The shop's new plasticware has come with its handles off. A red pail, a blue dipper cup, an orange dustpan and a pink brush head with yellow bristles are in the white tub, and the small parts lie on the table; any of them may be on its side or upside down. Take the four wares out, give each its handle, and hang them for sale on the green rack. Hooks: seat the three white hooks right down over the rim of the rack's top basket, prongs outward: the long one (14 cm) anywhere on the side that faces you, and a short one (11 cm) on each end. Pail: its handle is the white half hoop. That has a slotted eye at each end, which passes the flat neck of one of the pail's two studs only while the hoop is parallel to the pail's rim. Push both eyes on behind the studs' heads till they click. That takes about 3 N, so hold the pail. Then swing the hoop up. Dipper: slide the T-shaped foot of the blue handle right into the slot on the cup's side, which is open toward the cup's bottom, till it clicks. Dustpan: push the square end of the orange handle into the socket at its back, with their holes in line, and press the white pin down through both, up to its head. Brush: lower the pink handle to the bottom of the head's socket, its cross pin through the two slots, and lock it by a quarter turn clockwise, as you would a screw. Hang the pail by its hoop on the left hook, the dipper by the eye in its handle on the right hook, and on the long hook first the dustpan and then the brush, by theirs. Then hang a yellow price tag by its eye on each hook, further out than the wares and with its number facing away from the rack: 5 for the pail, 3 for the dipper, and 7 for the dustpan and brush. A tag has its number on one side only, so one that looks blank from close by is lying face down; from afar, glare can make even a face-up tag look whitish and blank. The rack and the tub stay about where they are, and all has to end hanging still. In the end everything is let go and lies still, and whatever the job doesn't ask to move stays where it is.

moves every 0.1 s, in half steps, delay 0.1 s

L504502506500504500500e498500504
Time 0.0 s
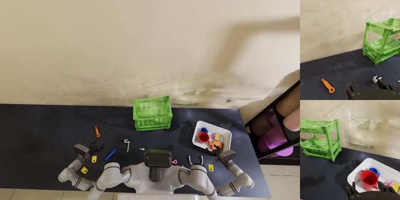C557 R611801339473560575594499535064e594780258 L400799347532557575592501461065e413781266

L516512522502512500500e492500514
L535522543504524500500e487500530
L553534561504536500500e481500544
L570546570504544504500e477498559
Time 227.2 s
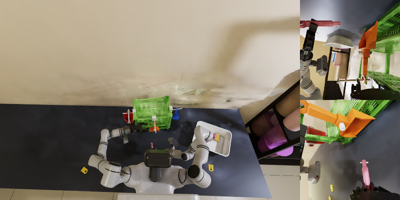C557 R499831341428563528560577481015e583737340 L492795380596507526473514595039e411779307

hold
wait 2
L506504496502504504500e500498504
L518516480510512516500e496494508
L531532459523522529500e490486512
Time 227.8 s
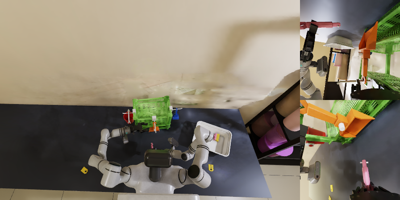C557 R500831341428563528560577480015e583738340 L492796379596508525474514596039e411778307

L535550443535532541500e484480514
L530564433545540551500e480474520
L520570430553546557500e478470520
L504574434561550557500e479466522
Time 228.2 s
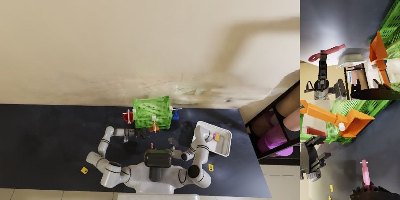C557 R500831340428563528560577480015e583738340 L500808366593536506501481598039e408774310

L491570442567554554500e477462523
L481562450567556550500e479460522
L479546460567556544500e481460522
L479532470563554537500e482462518
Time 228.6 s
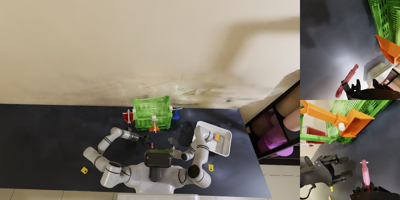C557 R500831340428563528560577480015e583738340 L499820354576565498543451576039e404768314

L482520478557550527500e484466516
L486510482546542521500e488470512
L492504486534532515500e492478510
L498500494520520508500e496486506
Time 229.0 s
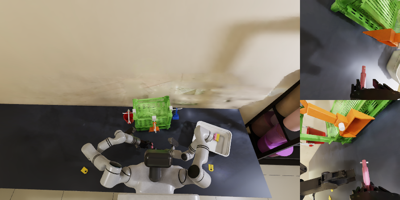C557 R500831340428563528560577480015e583738340 L495825348560580503576442529039e401761317

L498500498508508502500e498494502
hold
hold
hold
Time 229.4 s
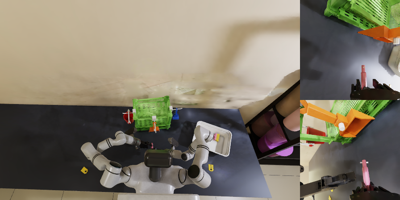C557 R500831340428563528560577480015e583738340 L495825347559581505579442520039e400759318

hold
L506506502500500500493
L510512502502500498493
L514514502502502498494
L514514502
L514512502
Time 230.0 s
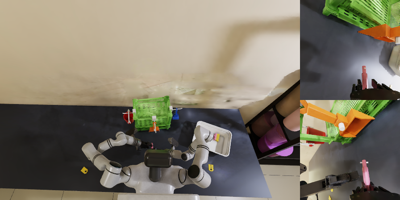C557 R500831340428563528560577480015e583738340 L496828348559581505579441519033e401761318

L514510502
L510510500
L510508502
L510508502
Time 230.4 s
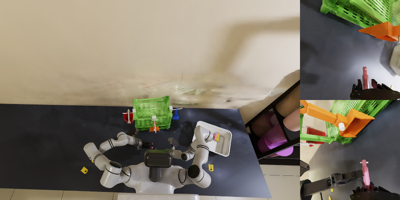C557 R500831340428563528560577480015e583738340 L498830348559581505579441519033e403763318

L510506502
L508506500
L508506500
L508508500
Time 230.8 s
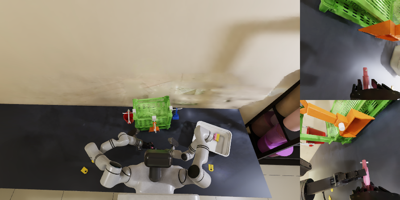C557 R500831340428563528560577480015e583738340 L499831348559580505579441519033e404764319

L510508502
L510508502
L510506502
L506504500
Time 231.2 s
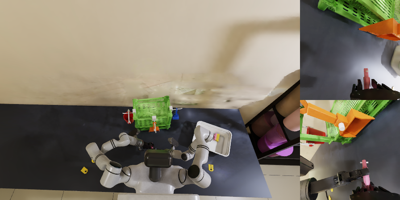C557 R500831340428563528560577480015e583738340 L501833348559581505579441519033e405765319

L506504500
L506506500
L506504500
L504502500500500498468
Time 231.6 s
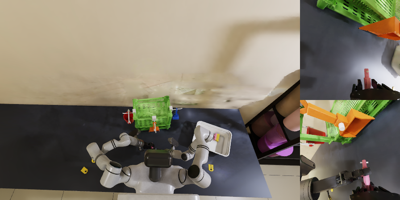C557 R500831340428563528560577480015e583738340 L501834348559580505579441519033e406766319

L502500502500500498468
L502500500498498500480
L500500500498498500486
L500500500500500500486
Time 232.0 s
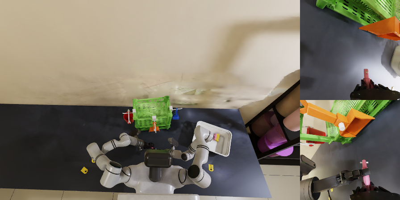C557 R500831340428563528560577481015e583738340 L502834348560580505578441519015e406766319

L500500500500500500486
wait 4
R500500500500500500514
R500500500500500500513
R500500500500500500511
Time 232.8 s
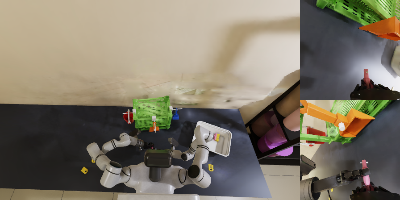C557 R500831340428563528560577481016e583738340 L502834348560580505578441519015e406766319

hold
hold
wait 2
R520482492
R540466485
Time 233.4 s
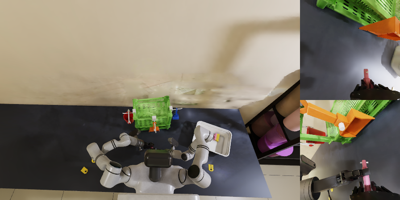C557 R500830340428563527560577481027e584737340 L502834348560580505578441519015e406766319

R546464489
R538470495
R520484498
R508496502
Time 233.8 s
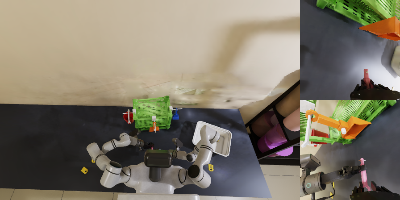C557 R507824337428563528560577481027e591731337 L502834348560580505578441519015e406766319

hold
hold
R537512523504504494500e512490494
R630538579513516478500e530468481
R747550632527530455500e549442465
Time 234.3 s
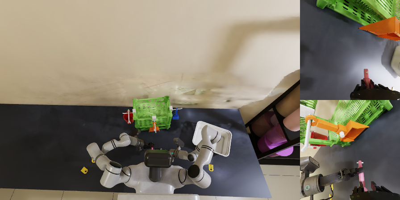C557 R514826341431565531563575480027e593729336 L502834348560580505578441519015e406766319

R835528642533536443500e557426449
R716504581519522466500e535452465
R713480551517518466500e531454461
R743464532515520462500e533448453
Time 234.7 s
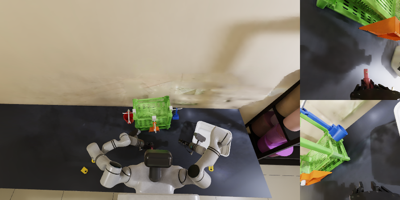C557 R561832361459575552578558477027e601719329 L502834348560580505578441519015e406766319

R723462523513520464500e527454457
R582476506508506486500e510480482
R514492502
hold
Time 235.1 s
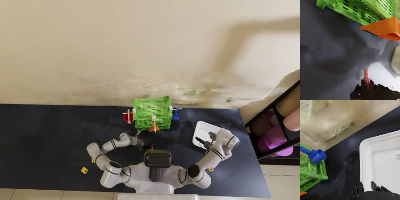C557 R597827365480577561586544473027e605712322 L502834348560580505578441519015e406766319

hold
hold
R520508504500502494500e504508500
R574532510504506482500e516530496
R636558513507510466500e530560487
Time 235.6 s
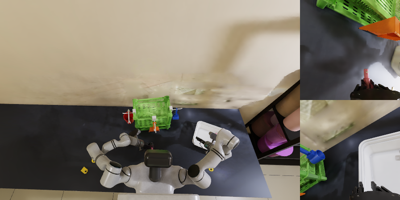C557 R600828366483577562587541473027e607714322 L502834348560580505578441519015e406766319

R678576496505516456500e539580475
R685574476503520456500e539582465
R663560458499520464500e531572463
R605540462498514478500e519548474
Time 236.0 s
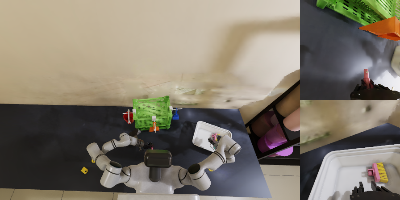C557 R635840366512574566593515466027e613726317 L502834348560580505578441519015e406766319

R542518481500506490500e508522488
R506506496
R496502502
R496502502
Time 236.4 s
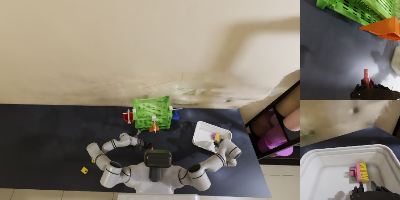C557 R645843362521573565592507462027e615732314 L502834348560580505578441519015e406766319

R496502502
R496502502
R496502502
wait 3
R502508508500500502532
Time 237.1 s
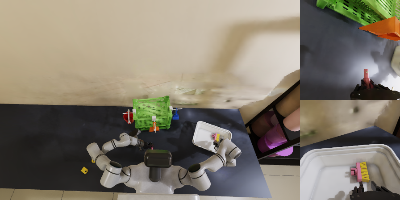C557 R644843362521573565592508462027e615732314 L502834348560580505578441519015e406766319

R504516516500500502532
R504524516498498500522
R504526514498498500506
R504526514
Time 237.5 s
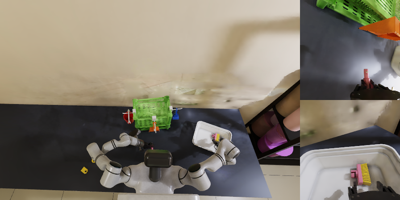C557 R645846365520573565592508462058e614735315 L502834348560580505578441519015e406766319

R502526514
R502526514
R504526516
R502520510
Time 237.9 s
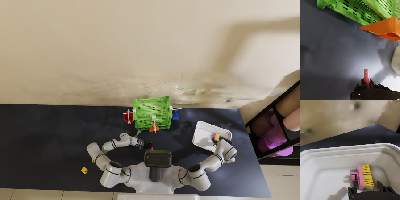C557 R647851370520573565592508462059e613740316 L502834348560580505578441519015e406766319

R500514504
R502510502
R502506500498500500460
R500504498498500500460
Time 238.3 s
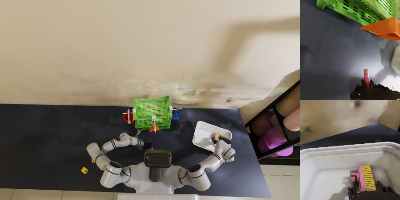C557 R647853371520573565592508462054e612743316 L502834348560580505578441519015e406766319

R500502498500500500460
R500500500500500500463
R500500500500500500463
R500500500500500500463
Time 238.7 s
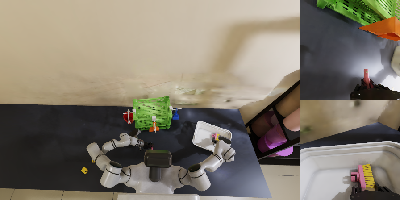C557 R647853371520574565592508462038e612743316 L502834348560580505578441519015e406766319

R500486500
R500470500
R504428504
R508394506
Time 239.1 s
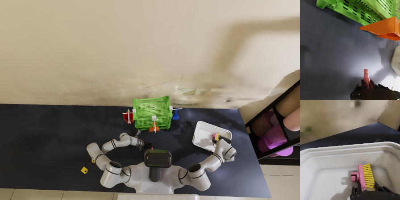C557 R646852370519574564592509462038e613740316 L502834348560580505578441519015e406766319

R510376510
R510376508
R510424506
R510468506
